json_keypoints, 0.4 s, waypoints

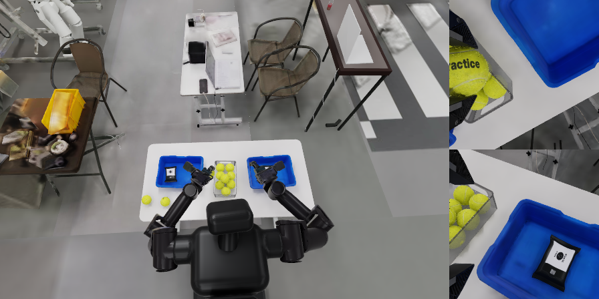R 467 -202 223, 44 15 -89, -79 -40 -46, 100. L 492 82 183, 44 -19 -88, 67 -59 46, 62. Camera -81 14 1602, 46 -2 -89, -6 -100 0
{"right": {"points": [414.7, -220.5, 329.8, 514.4, -178.3, 250.9, 419.5, -225.7, 195.9]}, "left": {"points": [439.0, 104.7, 288.7, 519.2, 57.9, 202.2, 464.4, 106.2, 164.4]}}

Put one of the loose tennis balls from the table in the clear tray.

{"right": {"points": [415.1, -220.0, 329.9, 514.7, -178.4, 250.2, 419.1, -225.9, 195.9]}, "left": {"points": [470.7, 45.0, 272.0, 538.8, -12.7, 184.3, 522.8, 51.0, 158.4]}}
